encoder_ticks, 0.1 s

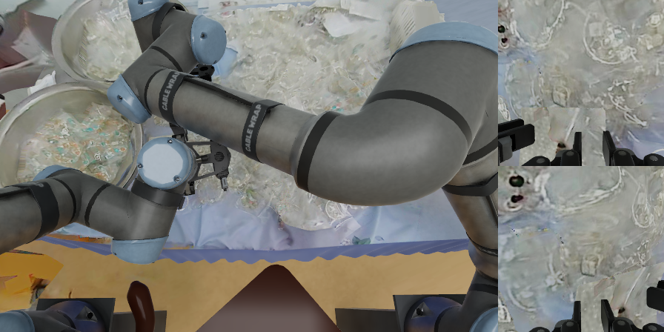R joints -34 -138 -60 -86 106 135, 456 173 54, -37 -6 -93, -92 -14 37, 22. L joints -111 -94 -142 -14 102 60, 371 156 54, 38 7 -92, -91 -17 -38, 22. Camera 65 17 766, 39 -1 -92, -1 -100 1
1657,473,1362,1064,3251,3581,22,784,975,427,1892,3206,2732,22

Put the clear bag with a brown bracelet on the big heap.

1654,482,1357,1059,3251,3581,22,778,979,436,1883,3209,2730,22
